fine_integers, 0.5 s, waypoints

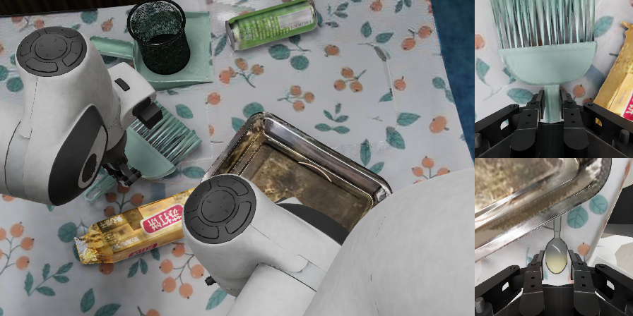R 259 -51 47, -6 -17 -98, -90 -41 12, 27. L 463 155 46, 2 0 -100, -78 -63 -1, 19. Camera 107 2 872, 40 -4 -92, -9 -100 0
25890,-5126,4724,25050,-15931,610,2728,46273,15535,4591,-28344,13478,-270,1892

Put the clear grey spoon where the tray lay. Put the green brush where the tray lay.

25419,-60,5834,19671,-20474,-547,0,46297,15564,4785,-27518,15203,8,0
